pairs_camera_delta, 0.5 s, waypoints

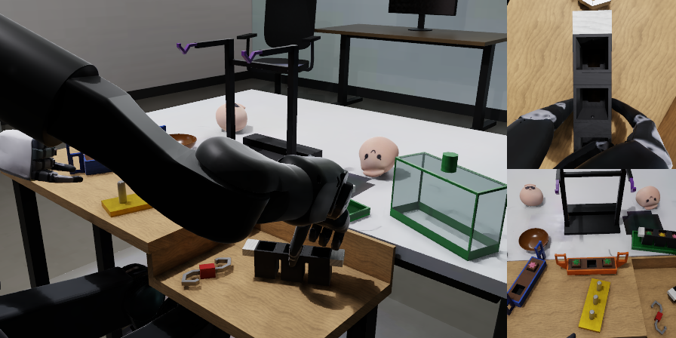R 68 145 880, -31 86 39, 26 -32 91, 35, tips -3 92 169, -5 145 185, -15 93 120, -33 96 122, -55 97 119. L -324 8 940, 81 16 56, 51 29 -81, 49, tips -1 104 160, -1 175 166, 8 104 106, 27 105 107, 46 109 110. Camera 418, -1 -94 -34

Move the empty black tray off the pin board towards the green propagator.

R: position x=-3 y=+3 z=+0 rotation rx=+0.0 ry=-0.5 rz=-0.1 grip=-35 thumb thumb_x=+0 thumb_y=+0 thumb_z=+0 index index_x=+0 index_y=+0 index_z=+0 | L: position x=+0 y=+0 z=+0 grip=+5 thumb thumb_x=+0 thumb_y=+0 thumb_z=+0 index index_x=+0 index_y=-1 index_z=+0
